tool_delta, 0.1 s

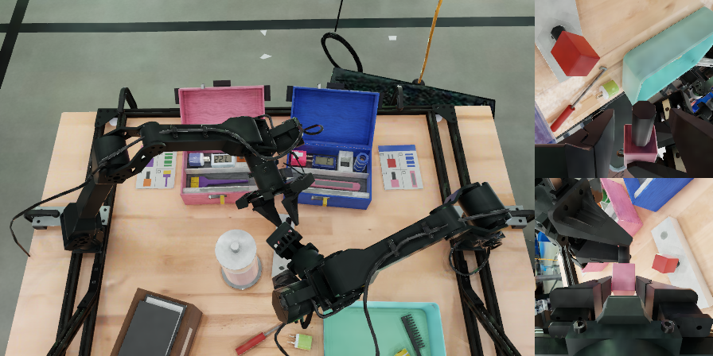R 26 886 263, -44 60 67, 55 77 -33, 24. L 31 896 305, 40 53 -75, 81 -58 2, 34. Camera 1033, -1 91 42, 100 1 0

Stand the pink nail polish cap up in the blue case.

R500500500500500500487 L501499501500500500466
